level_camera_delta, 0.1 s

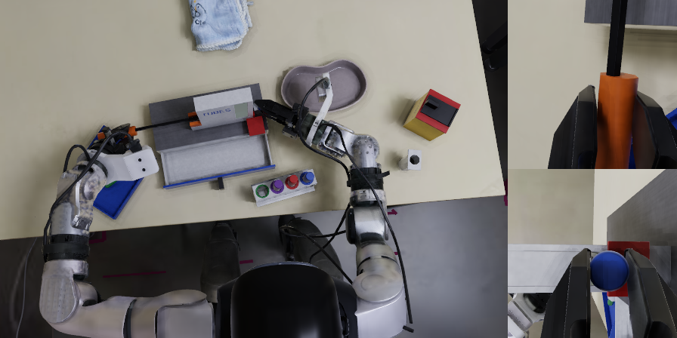R 12 841 251, -89 9 45, 11 99 2, 16. L -243 847 201, 24 66 71, 15 70 -70, 18. Camera 921, 0 99 15, 100 0 0

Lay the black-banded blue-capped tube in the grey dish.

R530500509500503503484 L500500500500500500482
